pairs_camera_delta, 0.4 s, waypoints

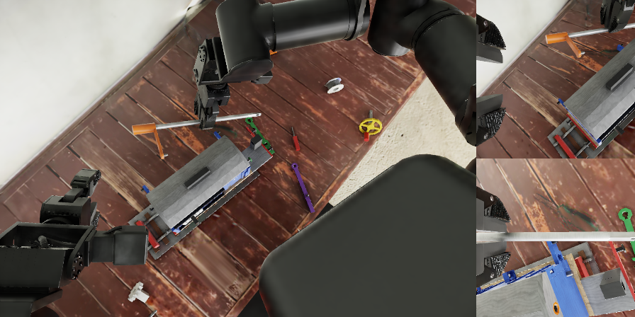R -96 -105 822, -28 41 87, 30 90 -32, 12. L -277 68 595, -15 -23 96, -13 97 21, 40. Camera 953, 0 -27 -96

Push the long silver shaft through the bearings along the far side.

R: position x=+2 y=+83 z=-136 rotation rx=-18.0 ry=-5.0 rz=+11.0 grip=-12 | L: position x=+47 y=-65 z=-51 rotation rx=+2.5 ry=-13.8 rz=+7.9
